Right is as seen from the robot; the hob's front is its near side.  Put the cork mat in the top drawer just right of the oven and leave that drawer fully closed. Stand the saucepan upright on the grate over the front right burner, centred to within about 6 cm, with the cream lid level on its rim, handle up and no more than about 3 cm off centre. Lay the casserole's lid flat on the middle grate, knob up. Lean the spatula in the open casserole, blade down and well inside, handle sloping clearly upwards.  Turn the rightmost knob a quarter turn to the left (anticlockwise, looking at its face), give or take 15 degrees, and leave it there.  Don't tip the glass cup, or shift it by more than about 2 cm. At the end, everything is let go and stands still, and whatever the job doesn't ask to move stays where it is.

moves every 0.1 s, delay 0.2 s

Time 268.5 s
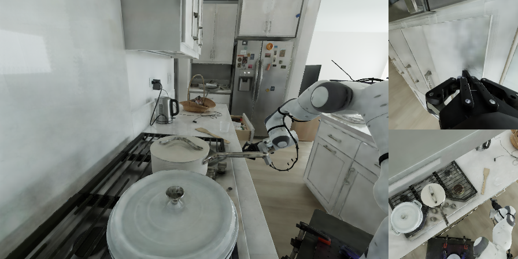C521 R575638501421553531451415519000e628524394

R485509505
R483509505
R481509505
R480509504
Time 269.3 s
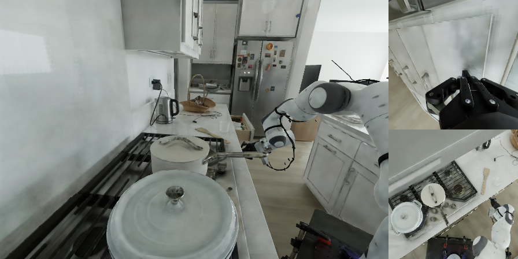C521 R571638502421553530451415519000e626525395

R491509503
R492508503
R493506502
R495504501
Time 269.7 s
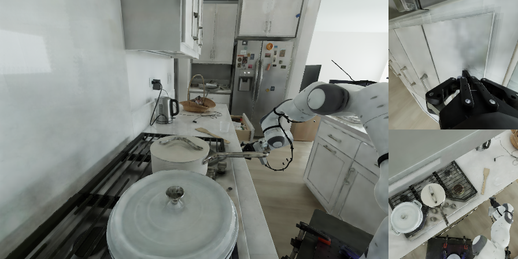C521 R570639503421553530451415519000e625526395

R495503500
R495502500
R495502500
R495502500
R495502500
R495502500
R495502500
R495502500
R495501499
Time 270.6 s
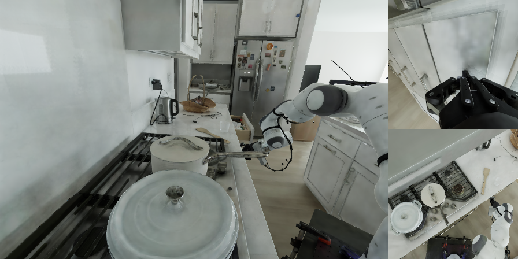C521 R569640503421553530451415519000e625527396

R495500499
R495500499
R495500499
R506494496
R517489493
R530475486503497499540
R544460479505495498540
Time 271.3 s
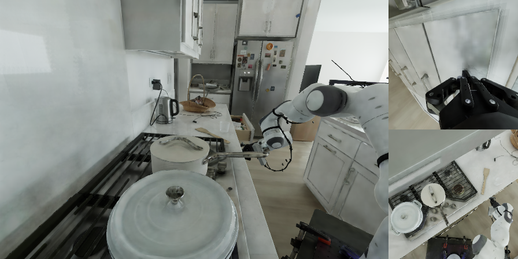C521 R569641503421553531450415519000e625527396

R547441468510490496540
R540449467509491496540
R534442459512489495535
R528439453514486493526
